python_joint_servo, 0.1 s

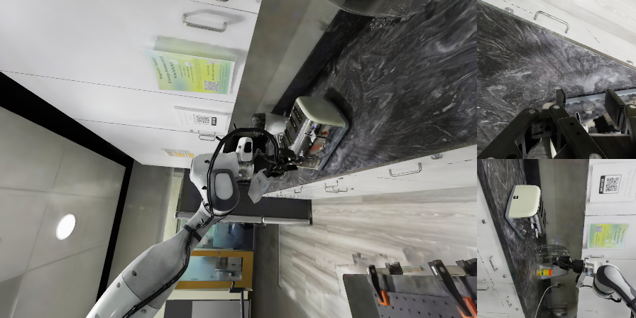R joints 4 -10 -8 -136 2 136 -12, 514 -29 254, 18 4 -98, -10 99 2, 46. Camera 199 -518 534, 53 84 -14, 1 -17 -99
arm.servo_j([0.069, -0.176, -0.140, -2.382, 0.029, 2.381, -0.204])
arm.gripper.move(0.046)

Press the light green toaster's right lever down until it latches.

arm.servo_j([0.089, 0.000, -0.137, -2.231, 0.078, 2.401, -0.276])
arm.gripper.move(0.006)
